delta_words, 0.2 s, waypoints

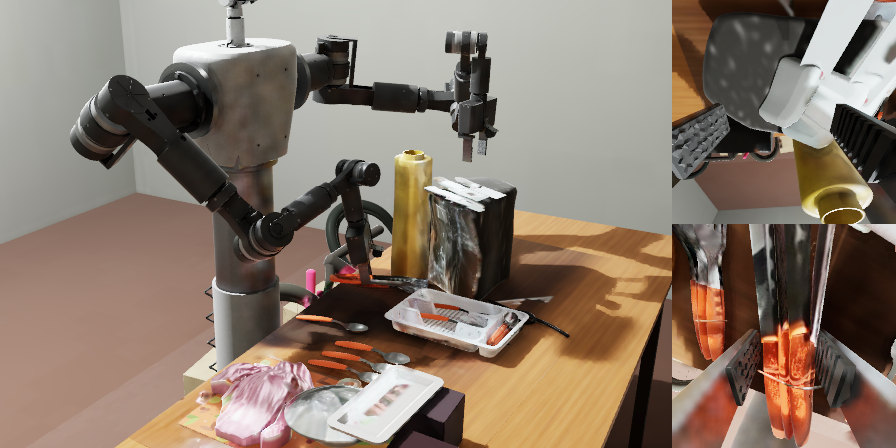R 77 817 1857, 19 98 2, -12 4 -99, 39. L 362 542 2019, -1 100 -1, -57 -2 -82, 80. Camera 894, 0 34 94, 100 0 0

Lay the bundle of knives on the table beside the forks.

R left 18 down 4 away 22 tipaway 1 ccw 2 close 39 L down 2
